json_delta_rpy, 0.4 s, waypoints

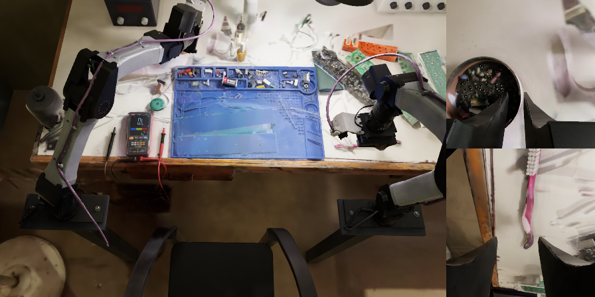R 197 -426 56, -9 -2 -100, 99 8 -9, 47. L 549 114 42, 78 -21 -59, -32 -94 -10, 17. Camera -251 6 1006, 40 0 -92, 2 -100 1

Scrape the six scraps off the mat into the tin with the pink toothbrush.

{"right": {"position": {"x": 18.8, "y": 3.8, "z": 71.5}, "rotation": {"roll": 0.8, "pitch": -5.1, "yaw": 0.5}, "grip": 0.60}, "left": {"position": {"x": -48.3, "y": -1.4, "z": 89.8}, "rotation": {"roll": -4.5, "pitch": -2.2, "yaw": -2.4}, "grip": 0.60}}
